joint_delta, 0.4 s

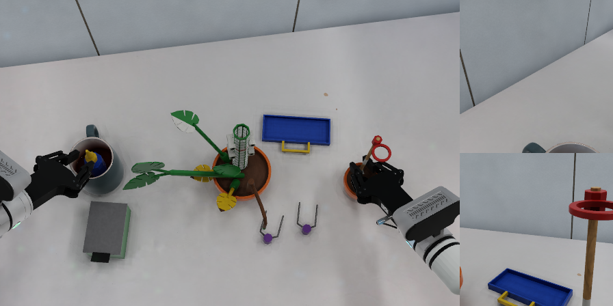R joints -10 114 -96 -67 117 29 -109, 417 -244 63, 85 33 -41, 36 -93 0, 21. L joints -14 -92 100 62 -102 -44 78, 462 236 104, 60 -53 -59, -67 -74 -2, 27. Camera 102 23 1030, 35 -4 -94, -11 -99 0

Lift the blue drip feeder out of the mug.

R457420462452542518524501 L471456484432481504557497
